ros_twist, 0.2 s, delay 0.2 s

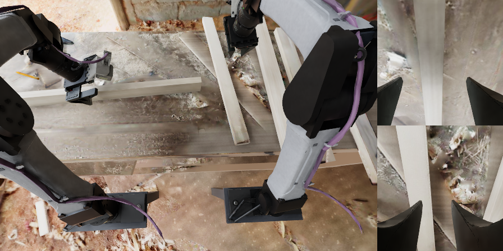R 478 -183 108, 38 -4 -93, 11 -99 9, 38. L 376 320 49, 2 -30 -95, -100 -8 1, 87. Camera 59 5 566, 33 -3 -94, -4 -100 2

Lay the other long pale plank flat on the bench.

right_twist: {linear: {x: -0.006, y: 0.002, z: -0.029}, angular: {x: 0.02, y: 0.04, z: 0.02}}
right_gripper: {position: 0.038}
left_twist: {linear: {x: 0.000, y: 0.000, z: -0.002}, angular: {x: 0.00, y: 0.00, z: 0.00}}
left_gripper: {position: 0.087}
